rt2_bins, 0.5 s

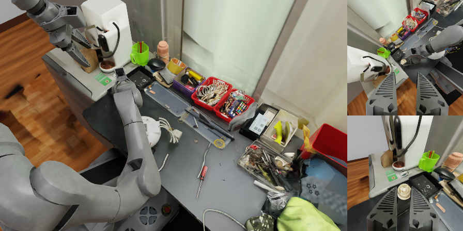R 481 240 78, 34 69 -64, 90 -45 -1, 45. L 370 236 340, 34 -2 -94, -64 -74 -22, 75. Camera 93 -467 955, 41 38 -83, 69 -72 1

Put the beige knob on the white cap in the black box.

0 127 132 111 128 129 131 170 128 128 128 128 128 128 94
